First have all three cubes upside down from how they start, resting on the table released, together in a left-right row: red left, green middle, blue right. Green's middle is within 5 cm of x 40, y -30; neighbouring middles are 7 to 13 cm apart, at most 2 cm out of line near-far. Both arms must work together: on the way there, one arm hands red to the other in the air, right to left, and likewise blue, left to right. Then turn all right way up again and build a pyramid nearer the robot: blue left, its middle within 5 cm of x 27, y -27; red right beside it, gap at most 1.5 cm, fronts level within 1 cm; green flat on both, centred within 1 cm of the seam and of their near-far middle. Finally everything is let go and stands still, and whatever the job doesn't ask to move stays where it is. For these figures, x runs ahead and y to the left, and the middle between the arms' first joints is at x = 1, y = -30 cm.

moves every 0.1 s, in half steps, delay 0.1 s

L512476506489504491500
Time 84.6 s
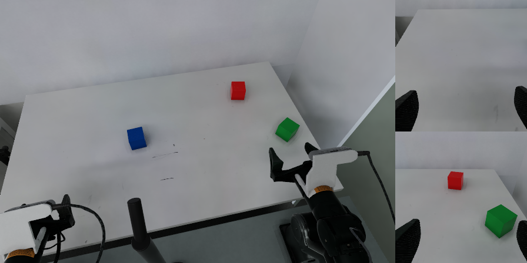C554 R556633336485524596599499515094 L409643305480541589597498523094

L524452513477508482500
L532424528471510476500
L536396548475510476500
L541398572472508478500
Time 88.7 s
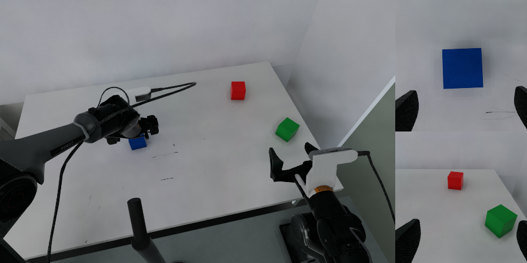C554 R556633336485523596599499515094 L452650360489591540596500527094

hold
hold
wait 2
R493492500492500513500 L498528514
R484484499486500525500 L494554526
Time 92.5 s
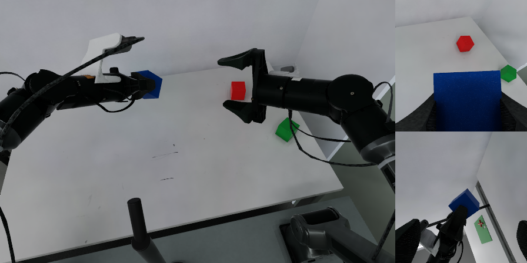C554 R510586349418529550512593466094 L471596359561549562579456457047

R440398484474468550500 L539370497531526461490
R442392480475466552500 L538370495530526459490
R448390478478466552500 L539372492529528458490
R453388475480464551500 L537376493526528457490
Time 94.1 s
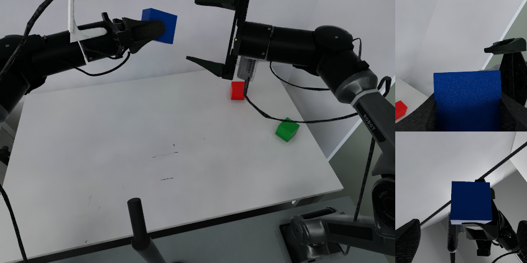C554 R497561353403498525483579441094 L481561357587505548545453424047

R499498496 L500492497
hold
hold
hold
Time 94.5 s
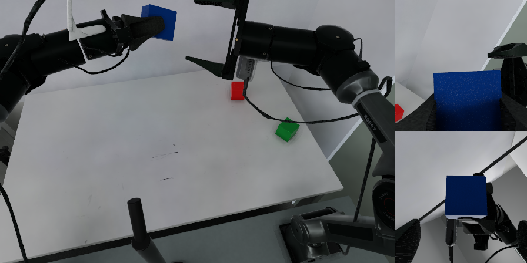C554 R496560352403497524483579442094 L481560357587504548544453424047

R471498508
R443496516
R448498520
R443502530497504500476
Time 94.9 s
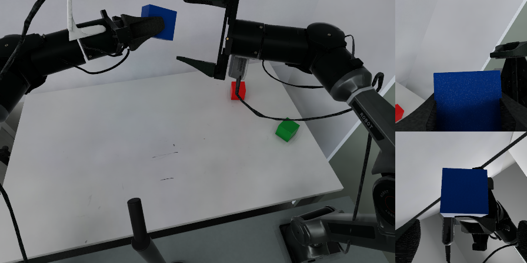C554 R489559351402496521485580442094 L481560357587504548544453424047

R437502532497502500476
R436500528497502500489
R446500524
R468498518500504500460
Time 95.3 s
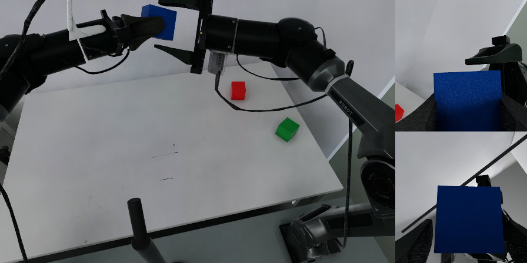C554 R479559356402497521485579441063 L481560357587504548544453424047

R484498512500504500460
R495498506500504500460
R498500504502502499460
R498500504502502499460 L497500500500500500540
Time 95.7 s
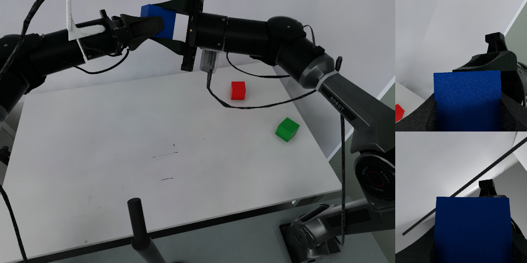C554 R478559356402496521484579441047 L481560357587504549545453424047

R498502504502502499460 L497500500500500500540
R522510504506502488490 L487500492500502500540
R550516504513500481490 L477504489500502500520
R561528503520496469490 L472506485497502500505
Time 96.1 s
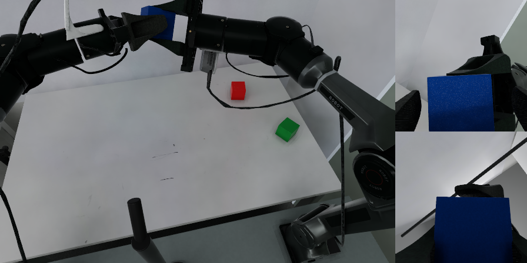C554 R479561358402500522487580442047 L480559356587504549545453424093

R562536500524494461490 L471508484
R554546501528494456490 L473508482
R548556505528494456490 L474510484
R544564513528496456490 L475510486
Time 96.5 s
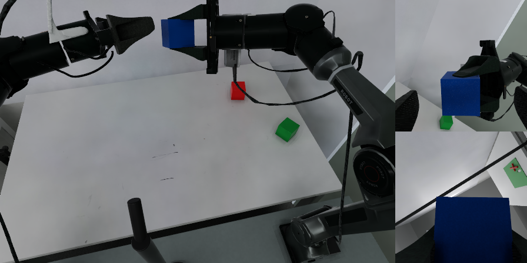C554 R488568357403519517509588453047 L475559353587504549545454423093

R540572518528496456490 L475510489
R537582528528498456490 L476510490
R535590532528498456490 L479512491
R524564527520500469490 L487512495
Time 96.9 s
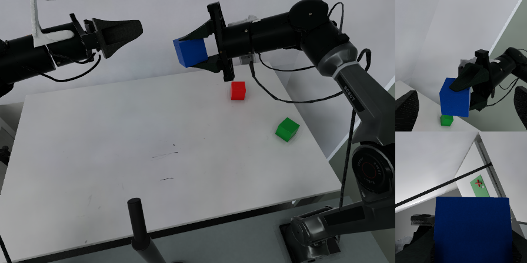C554 R493579359409538517532589469047 L471558350587504549545454423094

R521568527518500470490 L488512496
R522580528518500467490 L485512496
R519570526515502472490 L487512499
R516578530518502470490 L487512499
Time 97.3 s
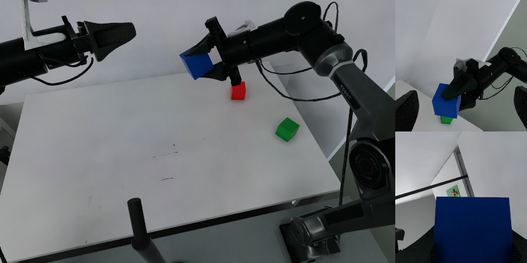C554 R496589361416550518547586479047 L469558348587504549545455423094

R516584533520502466490 L486512500
R515574528518502470490 L487514502
R516578530520502469490 L488512501
R515584531523502467490 L487512499
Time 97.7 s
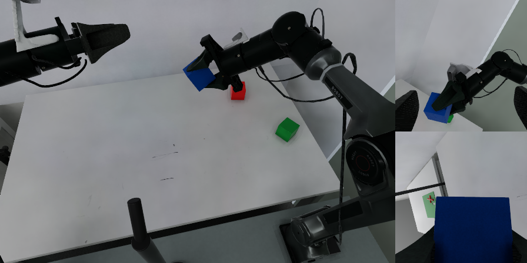C554 R497600364423561520559580487047 L467558347587504549545455423094

R514576530521502471490 L488512501
R516580533521502468490 L493514505495502496500
R517584534525502465490 L496514508495502496500
R516574530524502468490 L497514510495502496500
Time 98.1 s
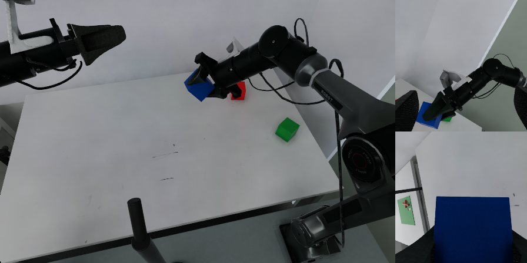C554 R498612366432570524571570496047 L466557346588504548544455423094

R518578532526500467490 L497514510495502496500
R517582534528500463490 L497514510
R518572532526500467490 L497512510
R517574534527500466490 L497510510
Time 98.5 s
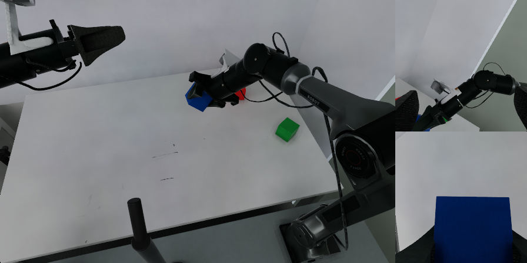C554 R498625368444578529582558504047 L466558346588503548543453423094

R517576534531500464490 L499508508
R516562533530500469490 L499506506
R514564534531500468490
R514566537535498466490
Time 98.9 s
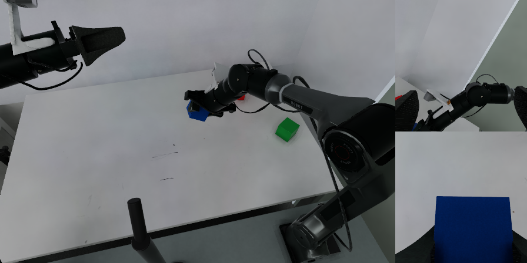C554 R498637369456583534589544510047 L465559347588503548543452423094

R513550535532498470490
R511548534532494470490
R507548534536492467490
R504552534537490466490
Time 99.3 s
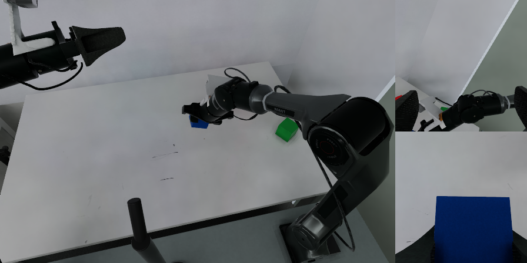C554 R500649371471587541596525513047 L465559347588503547543452423094

R500548532537488469490
R498542528537486469490
R495540523537484469490
R494534519528484478490
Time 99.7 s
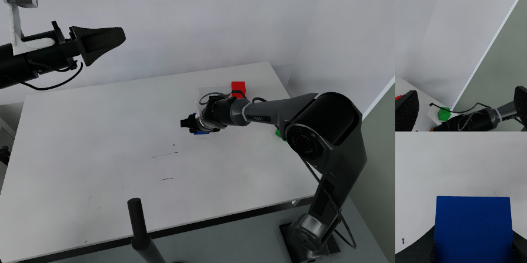C554 R501660374487584552599505516047 L465559347588503547543452423094

R496528515521484488490
R499512513515486494540
R500500510512488496540
R504466492509488496540
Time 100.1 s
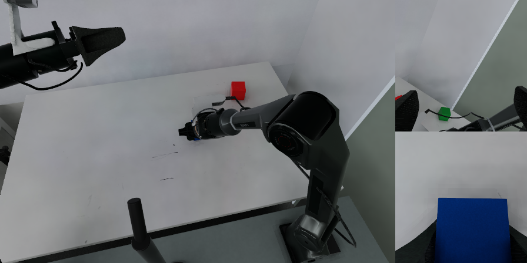C554 R499665375488582556598502518081 L465559347588503547543452423094

R509440474511488495521
R512430469510488493506
R522418487511494492500
R534412503510500490500
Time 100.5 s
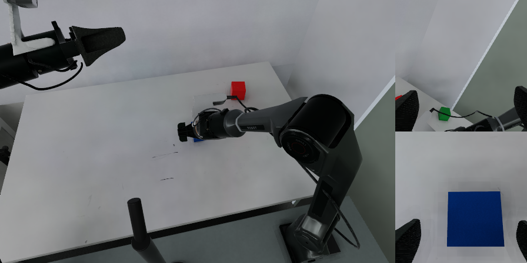C554 R500658370488582556598502518093 L465559347588503547543452423094

R539406514510504490500
R548412540511504492500
R556422561510504493500
R562430574510504493500
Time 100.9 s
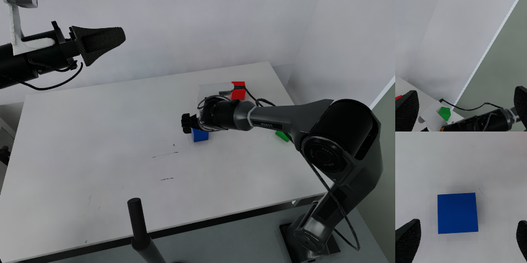C554 R506648372493584554599501511093 L465559347588503547543452423094

R548446557511500492500
R548456561511500492500
R554460572513500494500
R564460587513500494500
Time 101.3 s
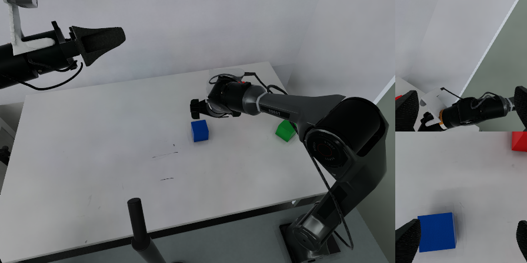C554 R512643379495585552600502507093 L465559347588503547543452423094

R553468568511498492500
R553476568513498491500
R558480574514500492500
R568480586516500491500
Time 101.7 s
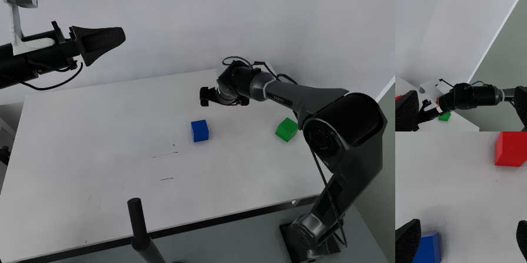C554 R519642388497586551600502503093 L465559347588503547543452423094

R551478569517498493500
R550482570519498492500
R553488575520498493500
R559490583520500493500
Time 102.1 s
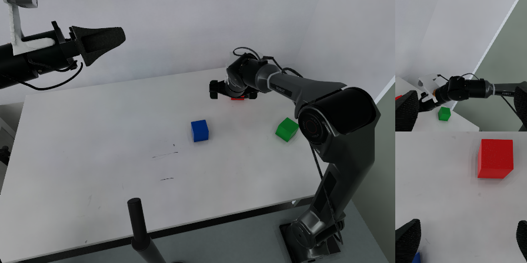C554 R527644396499586551600502500093 L465559347588503547543452423094

R551486569519498492500
R539488558519498492500
R530492552518496494500
R526492550518496494500
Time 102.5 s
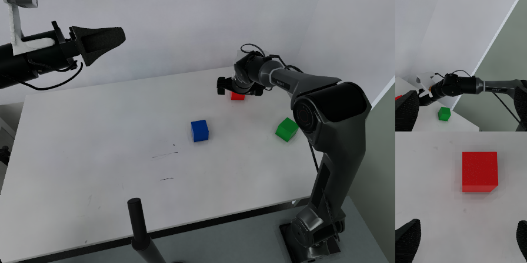C554 R532649402500586550600502497093 L465559347588503547543452423094

R526488548520496493500
R523482543520496493500
R522478541520496493500
R522474541519494492500
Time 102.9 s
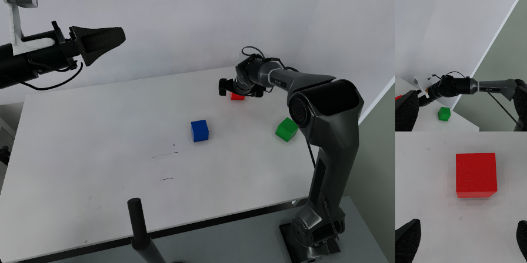C554 R533653405500587550600502495093 L465559347588503547543452423094

R523474540519494492500
R522474538520494491500
R521472537521494492500
R519468533520494493500
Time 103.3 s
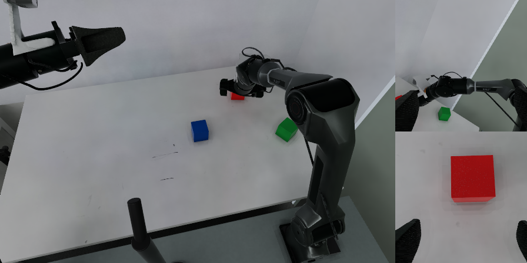C554 R534655407501587550600502495093 L465559347588503547543452423094

R518464532520494493500
R517462527519494492500
R514460527519494492500
R514460527520494493500
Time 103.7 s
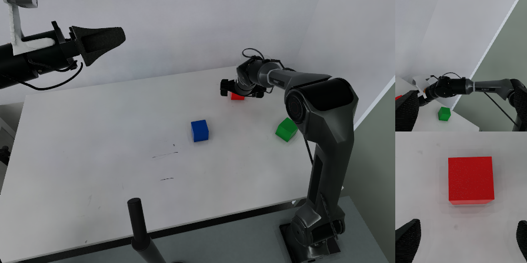C554 R535656408501586550600502494093 L465559347588503547543452423094

R514460527519494492500
R513464522517494493500
R512470516513494494500
R507480510508496494500
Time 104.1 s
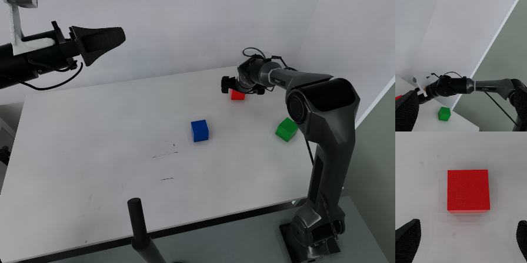C554 R536652411502583556600501496093 L465559347588503547543452423094

R505492504504498495500
hold
hold
hold
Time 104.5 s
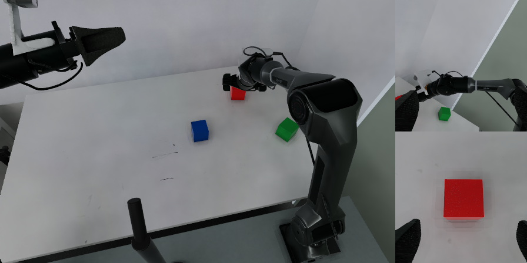C554 R537651411503582557600499497093 L465559347588503547543452423094

hold
R497524517
R497550534498498501500
R496548532
R501556536498498501477
